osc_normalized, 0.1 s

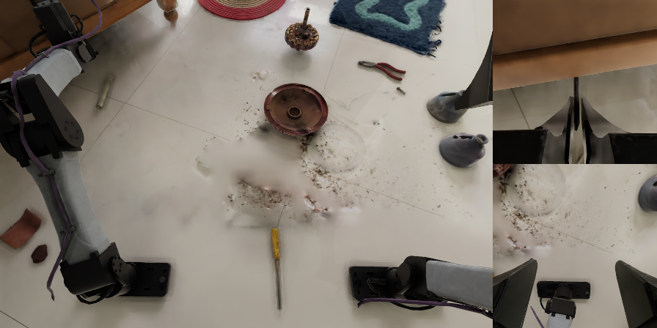R 276 -353 306, 47 1 -88, 1 -100 -1, 87. L 651 574 86, 72 58 -38, 62 -78 -1, 8. Camera 42 23 580, 40 2 -91, 2 -100 -1

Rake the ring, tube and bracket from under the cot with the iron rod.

[0.000, 0.000, 0.000, 0.000, 0.000, 0.000, -1.00, -0.008, -0.004, -0.029, -0.027, 0.030, 0.000, 1.00]
